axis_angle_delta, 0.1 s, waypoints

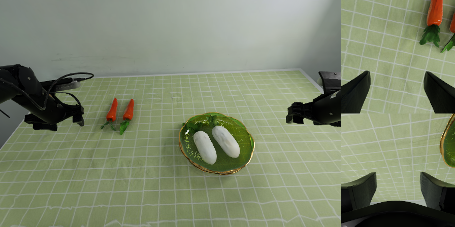R 323 -342 168, 48 -7 -88, 14 99 0, 63. L 356 345 141, 32 5 -95, 21 -98 2, 73. Camera -2 16 535, 70 2 -71, -1 -100 -4

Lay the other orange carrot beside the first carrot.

right position: 0.0 0.0 0.0; rotation: 0.67 0.38 0.64 0.1; gripper: 6.4
left position: -2.5 2.5 1.5; rotation: 0.24 -0.90 0.36 3.9; gripper: 7.3
